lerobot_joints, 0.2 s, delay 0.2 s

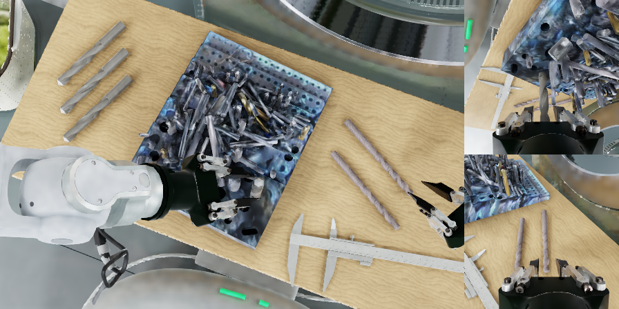R joints 37 21 -109 104 64 -2 -14, 436 -194 298, 36 61 -71, 86 -52 0, 27. L joints 151 19 -86 -134 108 -20 13, 337 53 387, 37 -60 -71, 85 52 0, 31. Camera 202 34 1221, 20 7 -98, 34 -94 0
{"right_j1.pos": 37.3, "right_j2.pos": 21.2, "right_j3.pos": -109.4, "right_j4.pos": 104.5, "right_j5.pos": 64.4, "right_j6.pos": -1.8, "right_j7.pos": -13.9, "right_grip.pos": 28, "left_j1.pos": 150.7, "left_j2.pos": 19.4, "left_j3.pos": -85.5, "left_j4.pos": -134.4, "left_j5.pos": 108.4, "left_j6.pos": -20.1, "left_j7.pos": 13.2, "left_grip.pos": 33}

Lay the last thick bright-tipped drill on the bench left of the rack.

{"right_j1.pos": 37.3, "right_j2.pos": 21.2, "right_j3.pos": -109.4, "right_j4.pos": 104.5, "right_j5.pos": 64.4, "right_j6.pos": -1.8, "right_j7.pos": -13.9, "right_grip.pos": 28, "left_j1.pos": 151.3, "left_j2.pos": 20.9, "left_j3.pos": -85.2, "left_j4.pos": -133.7, "left_j5.pos": 108.1, "left_j6.pos": -18.6, "left_j7.pos": 14.5, "left_grip.pos": 0}
